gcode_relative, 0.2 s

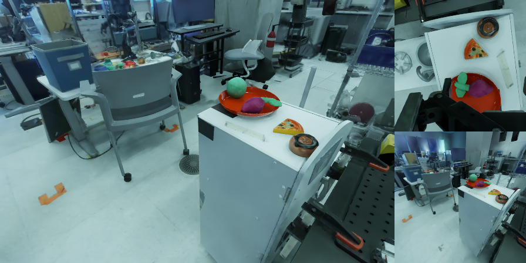R 489 35 642, -12 -5 -99, 16 98 -7, 88. Camera 330 464 687, 61 -53 -59, -67 -74 -2

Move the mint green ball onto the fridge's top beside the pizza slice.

G91 G1 X44.9 Y-12.1 Z-26.6 A0.9 B-1.7 C-1.7 S88.0
